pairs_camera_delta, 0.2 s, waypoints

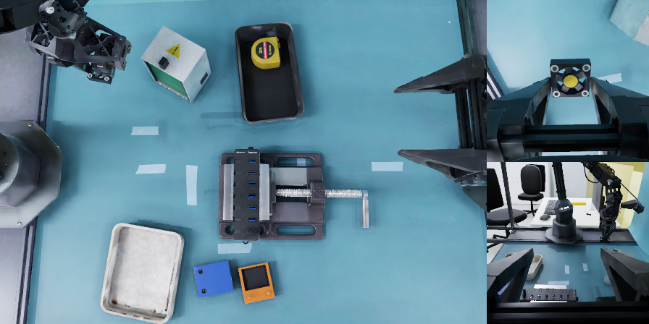R 199 -49 500, -100 0 0, 0 -98 19, 70. L -253 -165 742, 3 21 98, 98 20 -7, 39. Camera 806, -3 -22 -98

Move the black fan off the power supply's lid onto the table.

R: position x=+0 y=+0 z=+0 rotation rx=-0.1 ry=+0.0 rz=+0.0 | L: position x=-1 y=+9 z=+31 rotation rx=-0.5 ry=-0.3 rz=+0.4 grip=-15
